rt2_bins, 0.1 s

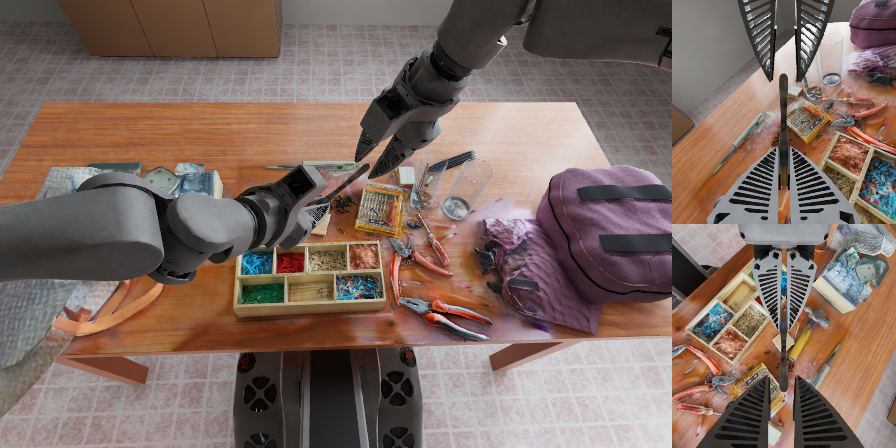R 615 -69 243, 14 30 -94, 76 58 30, 31. L 574 18 179, 59 -42 -69, -76 -59 -29, 11. Camera 188 22 742, 52 -5 -85, -4 -100 3

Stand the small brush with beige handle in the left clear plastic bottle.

0 128 128 126 128 128 128 187 128 128 128 128 128 128 247
